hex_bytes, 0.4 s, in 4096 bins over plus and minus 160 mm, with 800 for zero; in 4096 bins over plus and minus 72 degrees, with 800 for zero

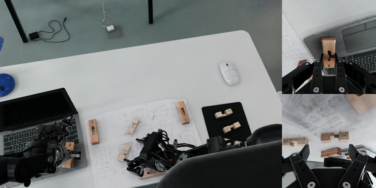R -33 918 231, -63 69 36, -51 -2 -86, 81. L -260 917 218, 2 97 25, -100 1 6, 28. Camera 964, 0 90 44, 100 0 0

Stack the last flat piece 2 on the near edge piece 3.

A8E4A949790188D9970748413C86C38AB802A74D49
